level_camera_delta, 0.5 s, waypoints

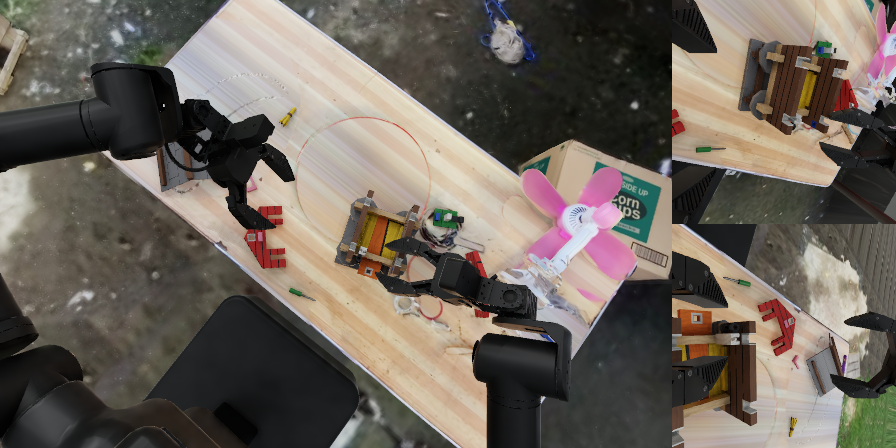R 99 795 67, -73 63 27, 35 0 94, 52. L -101 782 173, 55 73 -40, -27 -30 -92, 108. Camera 985, 0 98 18, 100 0 0

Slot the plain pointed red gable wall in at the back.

R547489461490523480474 L500499500500500500500
